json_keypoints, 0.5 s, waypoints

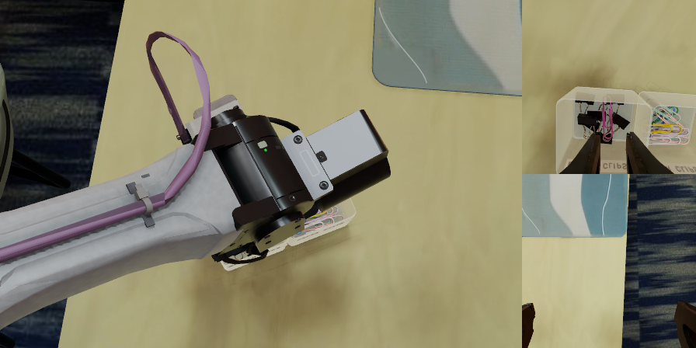R 279 -358 305, 48 -1 -88, 0 -100 1, 90. L 227 13 83, 22 8 -97, 50 -87 4, 17. Camera 60 -12 789, 27 2 -96, 6 -100 0
{"right": {"points": [221.4, -357.3, 409.9, 279.4, -303.2, 304.5, 279.4, -412.8, 305.2]}, "left": {"points": [200.0, 2.4, 199.6, 236.0, -3.3, 83.7, 217.6, 28.5, 82.3]}}

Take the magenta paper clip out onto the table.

{"right": {"points": [221.4, -357.2, 410.0, 279.4, -303.1, 304.7, 279.5, -412.7, 305.4]}, "left": {"points": [198.1, 7.4, 150.4, 237.4, 3.0, 35.7, 220.4, 34.6, 34.3]}}
